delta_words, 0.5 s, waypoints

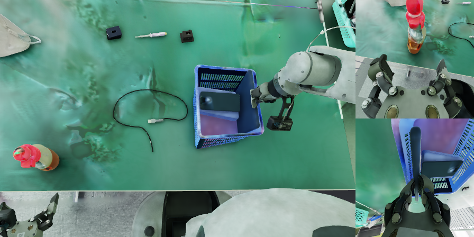R 330 722 264, -16 99 0, -99 -16 -4, 8. L -332 715 -44, -17 46 87, 98 0 20, 115. Camera 853, 9 96 26, 100 -10 0

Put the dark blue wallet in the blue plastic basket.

R left 7 down 19 near 1 tipaway 0 close 8 L right 0 tipaway 0 close 1
